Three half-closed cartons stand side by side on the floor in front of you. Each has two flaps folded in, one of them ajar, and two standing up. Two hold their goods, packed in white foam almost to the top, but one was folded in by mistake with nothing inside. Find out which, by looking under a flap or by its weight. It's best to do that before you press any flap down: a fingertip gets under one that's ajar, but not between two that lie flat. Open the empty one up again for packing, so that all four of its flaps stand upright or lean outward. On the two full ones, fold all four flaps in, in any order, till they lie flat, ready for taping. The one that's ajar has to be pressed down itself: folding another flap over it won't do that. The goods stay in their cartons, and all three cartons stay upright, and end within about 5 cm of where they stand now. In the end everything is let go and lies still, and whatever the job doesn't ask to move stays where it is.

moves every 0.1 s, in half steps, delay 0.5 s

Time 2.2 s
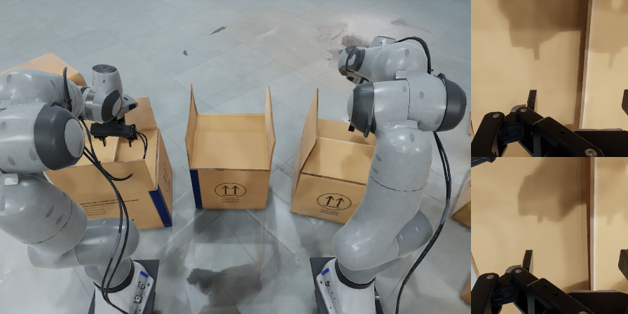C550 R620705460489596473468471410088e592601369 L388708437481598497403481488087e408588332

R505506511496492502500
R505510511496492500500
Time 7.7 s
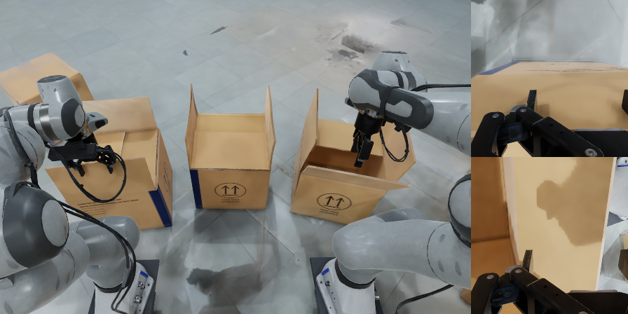C550 R601684402494597475477474406088e610593302 L386695396502599485401500488088e413593294

R469516561510502499500 L494544554508500501500
R472520557510502499500 L495548550508500501500
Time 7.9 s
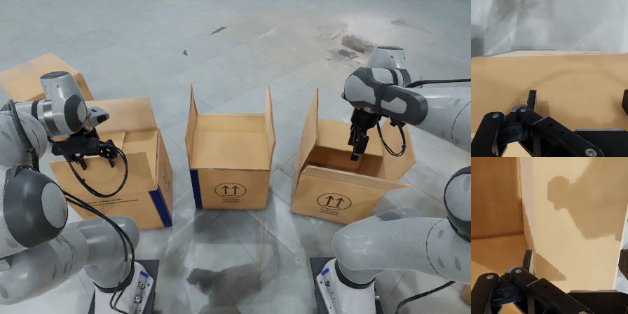C550 R599684410496598480477480405088e609591306 L385697404501599489401500488088e411590301

R468520557508500499500 L495552544506500501500
R466518559510500499500 L494556538506500501500
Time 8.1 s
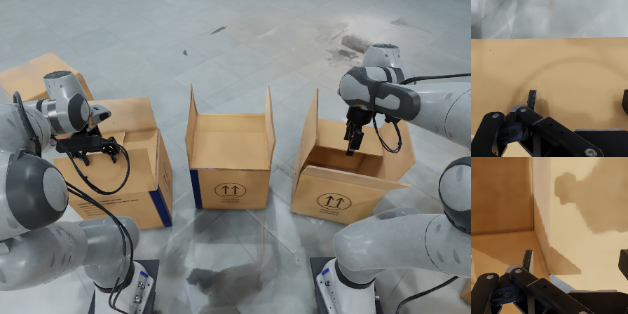C550 R596686416497599484477483404088e608590310 L384700410501600492401500488088e410589307

R466516557510500499500 L494558536506500501500
R457516548508502499500 L495556542
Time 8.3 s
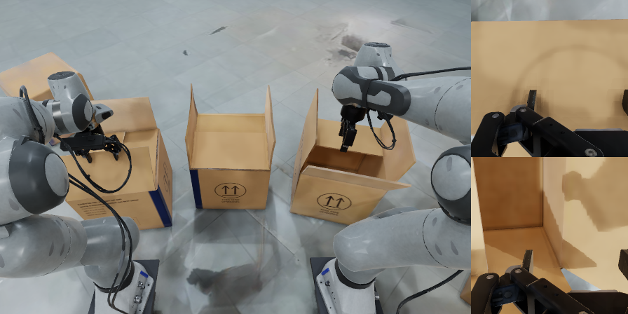C550 R594687421497599487477486404088e606589314 L384704414501600494401500488088e409588312

R445510542506502499500 L495552548504500500500
R444508538506500499500 L495546548
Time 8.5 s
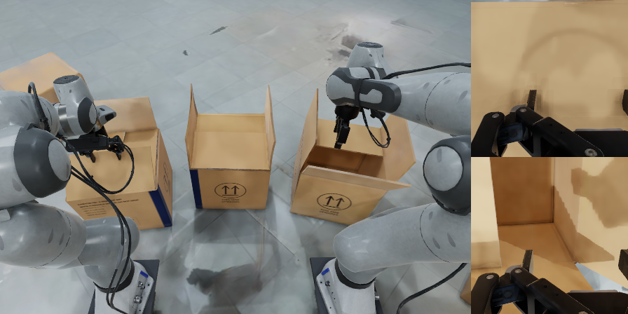C550 R590689428498600491477491403088e604588319 L383710420500600496401500488088e408588320

R446508532 L495538526
R446506530506502501500 L497526506
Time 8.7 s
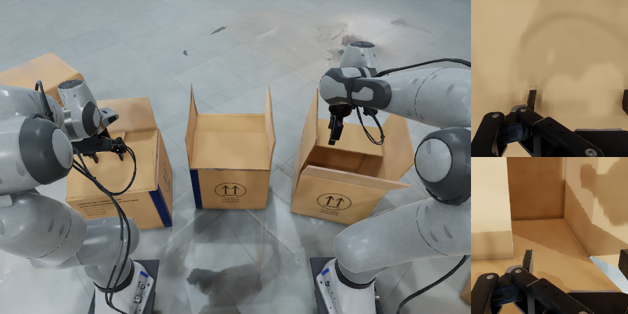C550 R588690433499600494477494403088e603588322 L383715423500600498401500488088e407588325

R492510517505502492500 L500512498
R546516503506502485500 L500506500
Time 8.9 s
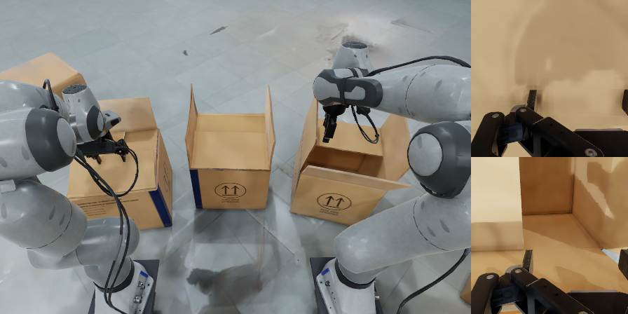C550 R582691437500600497477497403088e601588326 L382720427500600499401500488088e406588332

R579518494504504482500 L498480520502500500500
R563514493506502485500 L496458540
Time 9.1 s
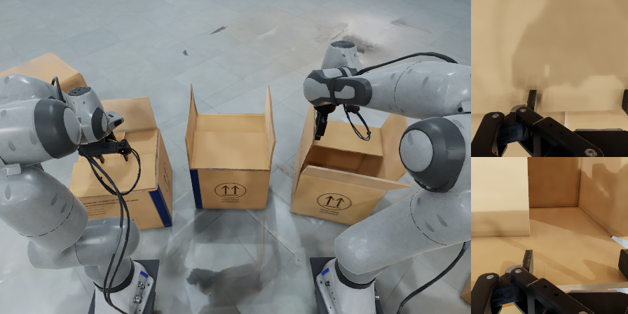C550 R577692440500600498477499403088e599588329 L382725431500600499401500488088e405589338

R557516494506502485500 L495444550502500498500
R541512496505502490500 L497464530
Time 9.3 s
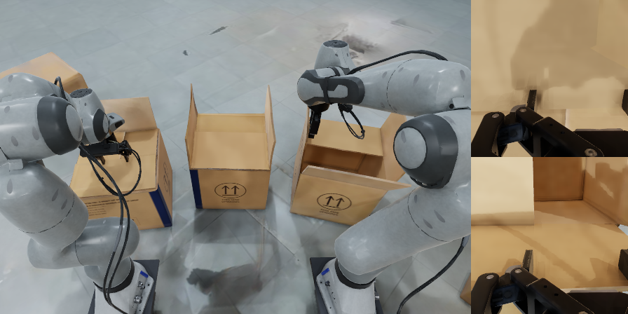C550 R573692443502600500477501403088e598588331 L382726430500600499401500488088e405589339

R543512495503502488500 L497468528502500500500
R551514495504502484500 L496460536
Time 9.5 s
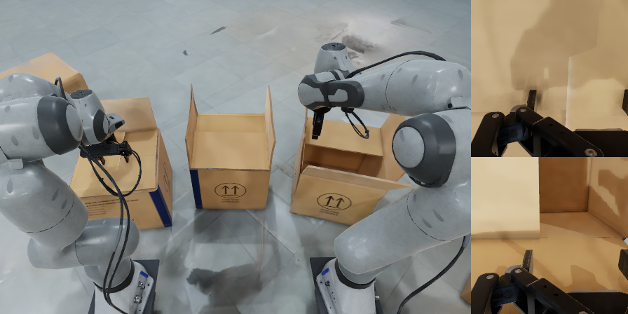C550 R583694442509600502476504403088e598588330 L382725432500600500401500488088e405589339

R565518493504502482500 L495444548502500500500
R541512496503502490500 L495464530
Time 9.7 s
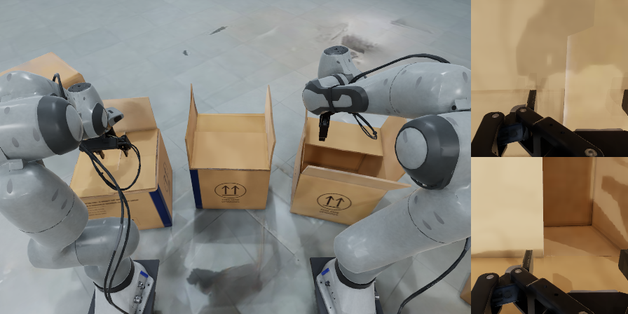C550 R590696442516599504475508403088e599588328 L381718438500600501401500488088e405589339

R539510496503502490500 L495470530502498500500
R551512497505502487500 L496462540
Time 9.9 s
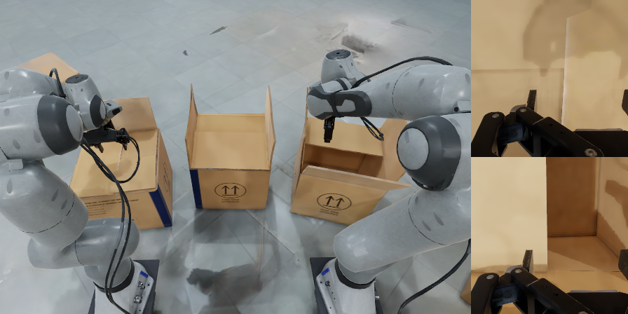C550 R595697441521598505475510404088e599588328 L381715441500600502401500488088e405589339

R567518493506502483500 L495446550502500502500
R541514496503500490500 L497466532
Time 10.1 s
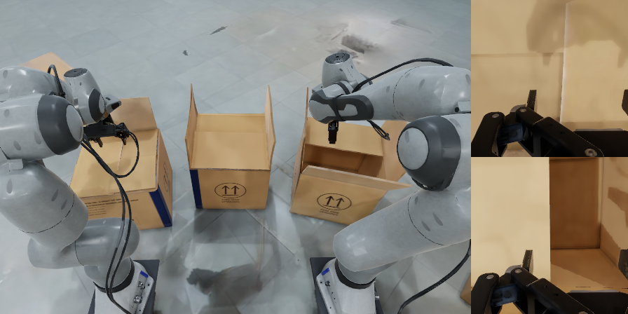C550 R600698441526597506476512404088e599588328 L380710445500600503401500488088e405589339

R536514498503502490500 L495470530
R548518501506502485500 L492460537502498500500
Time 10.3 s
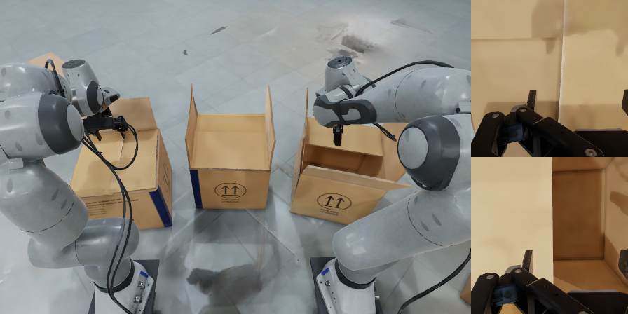C550 R603698440529596506475514404088e599588327 L380707447500600503401500488088e405589340

R564528501506502481500 L493444549
R538520500503500488500 L497466532
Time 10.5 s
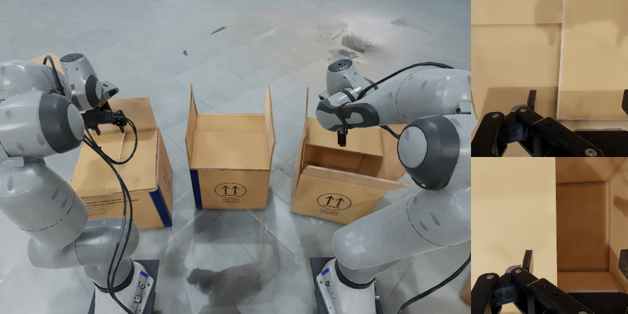C550 R612701440536593508476517405088e599588327 L379700453500600504401500488088e405590342

R527526513513500493500 L497470532502500500500
R528540523523502492500 L496460540
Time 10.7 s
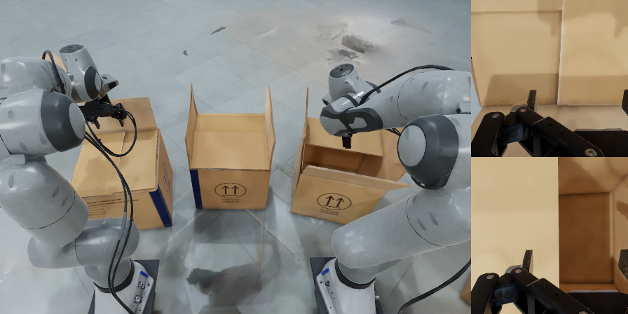C550 R614701440538592508476519405088e599588327 L379698455499600505401500488088e405590343

R523542515517500494500 L495464532
R512542521517500496500 L496472534
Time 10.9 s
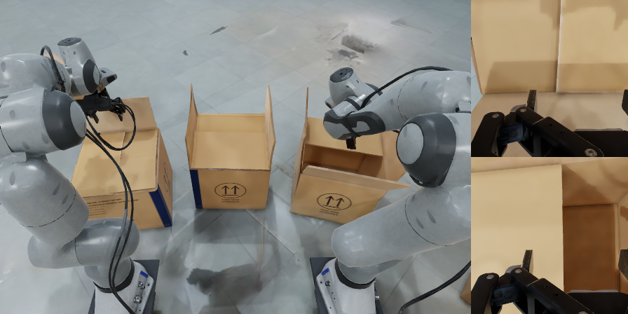C550 R622704439546588510477523405088e599588329 L378691461499600506401500488088e404591345

R506540537525500495500 L493472546502500500500
R510564535523500494500 L491468563504500500500
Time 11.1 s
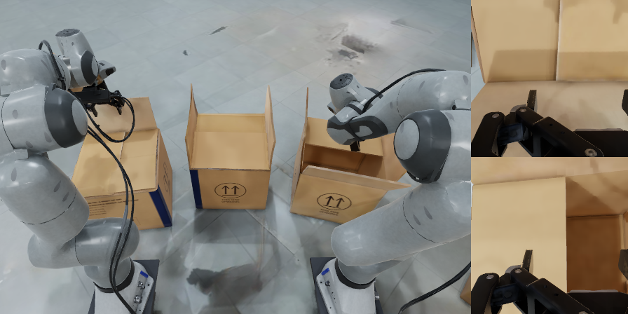C550 R624704441547587513477526406088e599588330 L378689463499600506401500487088e404591346

R508564533516500498500 L491480567
R506542537514500498500 L491492565
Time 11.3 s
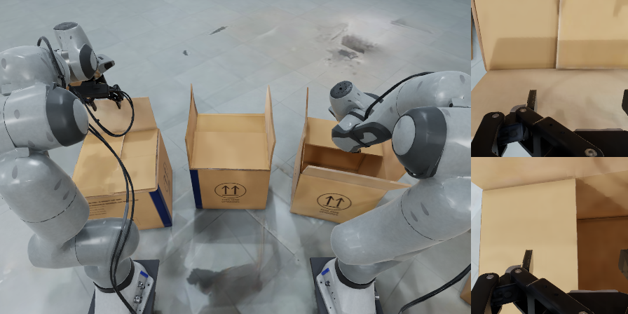C550 R627710442550585519478533408088e599588333 L377684467499600507401500488088e404592348

R505538531508500499500 L491502565502500502500
R507538525 L491510561
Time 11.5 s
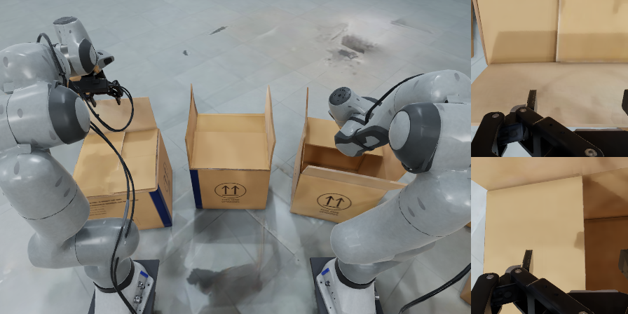C550 R628715446552581527479543412088e598589339 L377680473499600508401500488088e404593352

R507508531504500498500 L493538546
R507484531508500499500 L495556532
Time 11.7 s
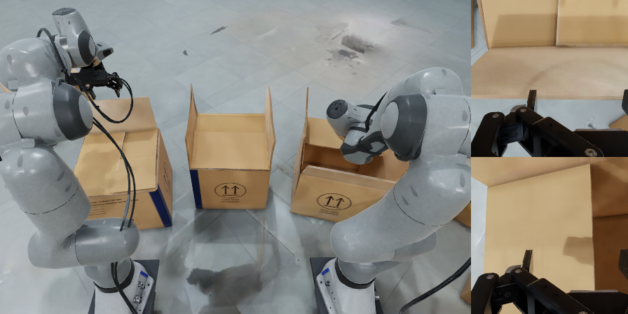C550 R629720449553579531479547414088e598590344 L376679478499600509401501488088e403595356

R504460519510500499500 L500562502
R503450508508500499500 L502560482
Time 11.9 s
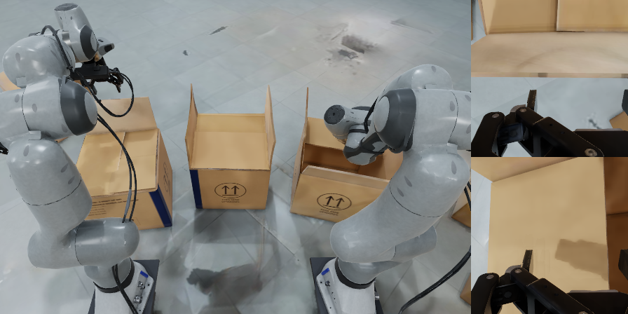C550 R629724452553578533480550416088e597592350 L375678485499600510401500488088e402598362

R503436512 L504538462500500500500
R504434517502500498500 L505518456498500500500
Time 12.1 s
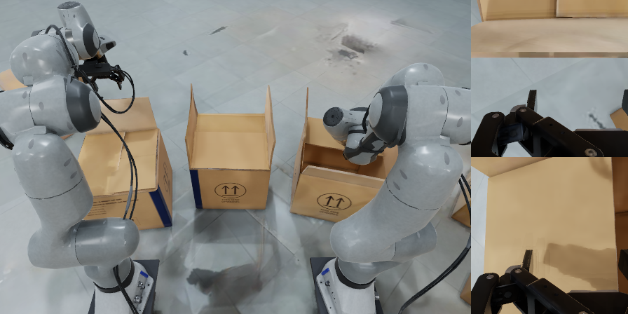C550 R630725456554577535480552417088e597593354 L374684491499600510401500488088e402601367

R506438523502500500500 L505506456
R505444529 L505508456
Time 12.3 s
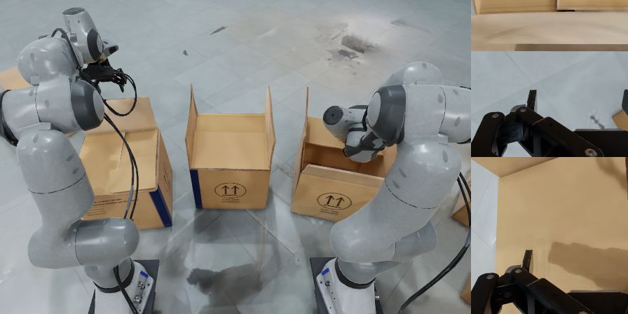C550 R630722458554576537480554418088e597592352 L374689491499600509401500488088e402602368

R508446535 L503510456498500502500
R510444541 L503508452
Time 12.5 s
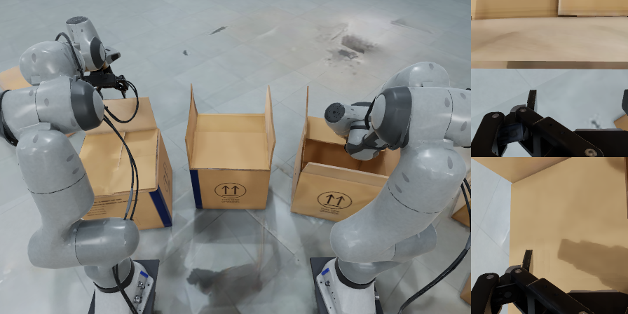C550 R631715459554574539480556420088e597591348 L375694488499600509401500488088e402601367

R504470523 L501508472
R501478526498498504500 L502512462
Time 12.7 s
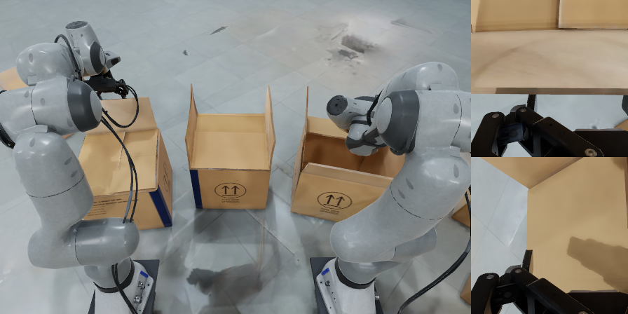C550 R632707462555574540481557420088e598590344 L376694482500600508401501488088e402598363

R504476541495498508500 L504516444498500500500
R507466565491496511500 L506530428496500500500
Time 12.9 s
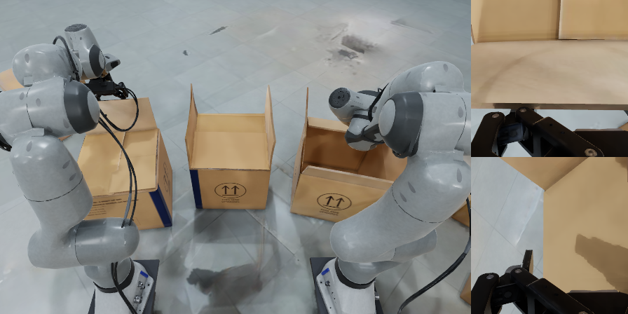C550 R632702465555574540481557420088e598590343 L376694479499600508401500488088e403597361

R505476569486494515500 L505532436496500502500
R501482563488492517500 L504534444496500502500
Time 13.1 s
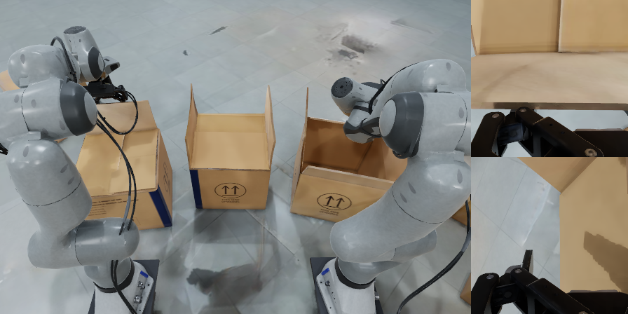C550 R633697469554574540481557420088e598590343 L377695475499600507401500488088e403595357

R503486565488492519500 L504542448
R501494568488492521500 L503548450498498500500
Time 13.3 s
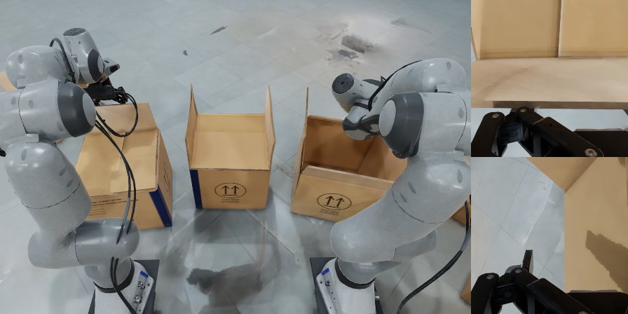C550 R634693474552576539480555419088e598590345 L378697468500600506401501488088e403594353

R498498572488492521500 L503552454
R498504572490492521500 L504552462498500502500
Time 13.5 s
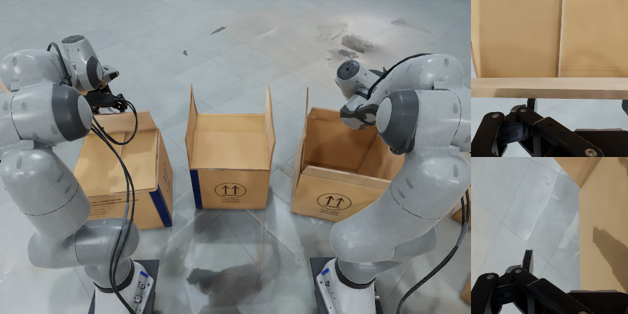C550 R634691479548579537480551417088e597591349 L378700463500600504401500488088e404592350

R498508570491492523500 L504556462
R498512572492492521500 L504558464498500500500
